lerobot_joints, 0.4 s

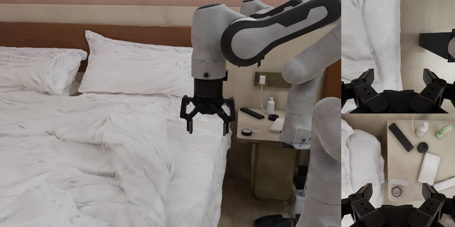R joints -33 -45 -6 -161 -20 120 16, 228 -577 333, -6 -23 -97, -100 0 6, 85. L joints 1 -40 -1 -153 0 113 46, 329 338 347, -2 1 -100, -100 1 2, 85. Camera 238 1247 734, 20 -92 -34, -98 -21 0
{"right_j1.pos": -32.6, "right_j2.pos": -44.7, "right_j3.pos": -6.5, "right_j4.pos": -160.7, "right_j5.pos": -19.9, "right_j6.pos": 120.3, "right_j7.pos": 16.5, "right_grip.pos": 100, "left_j1.pos": 0.9, "left_j2.pos": -39.6, "left_j3.pos": -1.0, "left_j4.pos": -153.3, "left_j5.pos": 0.2, "left_j6.pos": 112.6, "left_j7.pos": 45.9, "left_grip.pos": 100}

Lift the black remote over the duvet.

{"right_j1.pos": -32.8, "right_j2.pos": -43.4, "right_j3.pos": -6.8, "right_j4.pos": -160.2, "right_j5.pos": -19.9, "right_j6.pos": 120.8, "right_j7.pos": 18.7, "right_grip.pos": 100, "left_j1.pos": 0.9, "left_j2.pos": -39.6, "left_j3.pos": -1.0, "left_j4.pos": -153.3, "left_j5.pos": 0.2, "left_j6.pos": 112.6, "left_j7.pos": 45.9, "left_grip.pos": 100}
